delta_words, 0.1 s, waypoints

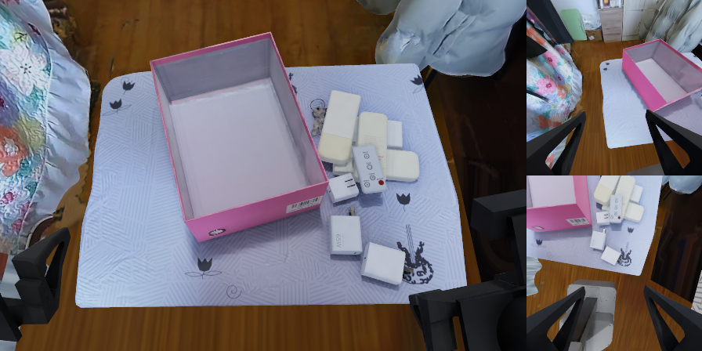R 191 374 30, -6 93 37, 98 -1 19, 89. L -255 353 86, 8 56 82, 100 0 -10, 89. Base. Camera 551, -1 92 40, 100 1 0

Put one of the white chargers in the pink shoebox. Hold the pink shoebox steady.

R near 1 tipaway 0 L up 1 ccw 1 tipleft 1 B510499504
